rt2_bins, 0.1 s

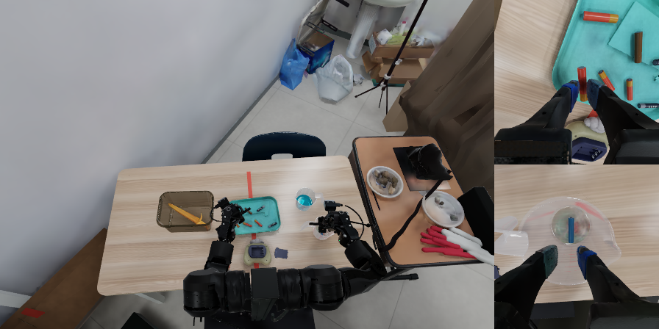R 284 -307 81, 18 -1 -98, -8 -100 0, 21. L 334 79 58, 19 -5 -98, 47 -87 14, 9. Camera -109 45 1244, 53 -2 -85, -4 -100 0

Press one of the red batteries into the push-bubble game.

0 126 132 137 130 127 132 196 126 127 130 130 127 116 255
